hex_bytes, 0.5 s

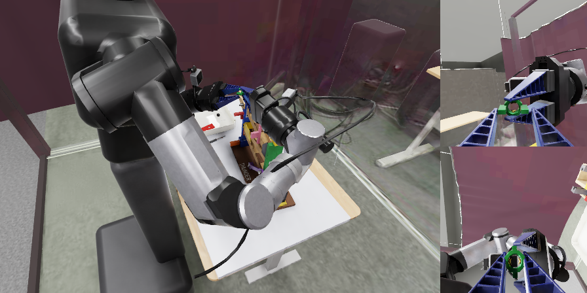R 71 461 683, -42 0 91, 16 98 8, 21. L 57 468 685, 79 -49 -37, -36 13 -93, 40. Camera 821, 0 72 69, 100 0 0

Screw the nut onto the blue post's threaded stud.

800800800800800800FFF7FD7FD8248008008009C0
